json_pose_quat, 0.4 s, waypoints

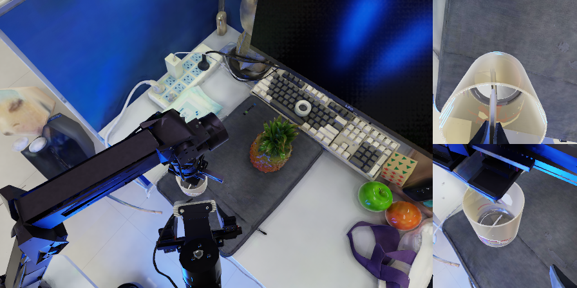R 372 104 148, 56 60 -57, 74 -68 0, 87. L 436 178 121, 5 1 -100, 21 -98 0, 5. Camera 320 15 773, 30 23 -92, 61 -79 1
{"right": {"position": [0.372, 0.104, 0.148], "rotation": [0.184, -0.812, -0.357, -0.423], "gripper": 0.087}, "left": {"position": [0.436, 0.178, 0.121], "rotation": [0.001, -0.994, -0.105, -0.026], "gripper": 0.005}}

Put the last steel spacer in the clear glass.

{"right": {"position": [0.372, 0.105, 0.148], "gripper": 0.088}, "left": {"position": [0.431, 0.179, 0.099], "rotation": [0.004, -0.995, -0.103, 0.009], "gripper": 0.000}}
